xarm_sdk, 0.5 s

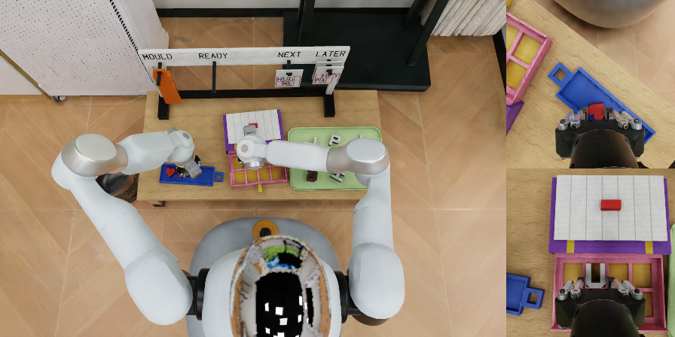R 475 53 249, 20 3 -98, 12 -99 0, 37. L 427 276 240, 0 0 -100, -61 80 0, 33. Camera 32 32 1584, 29 1 -96, 0 -100 -1
right.set_servo_cartesian([475.4, 52.9, 249.1, -179.8, -11.6, 6.7])
right.set_gripper_position(314)
left.set_servo_cartesian([427.3, 275.8, 240.3, 179.9, -0.1, -142.7])
left.set_gripper_position(273)

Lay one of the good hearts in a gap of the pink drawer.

right.set_servo_cartesian([474.4, 52.1, 246.2, -179.6, -11.3, 6.2])
right.set_gripper_position(227)
left.set_servo_cartesian([427.0, 275.8, 240.3, 179.9, -0.1, -142.7])
left.set_gripper_position(187)
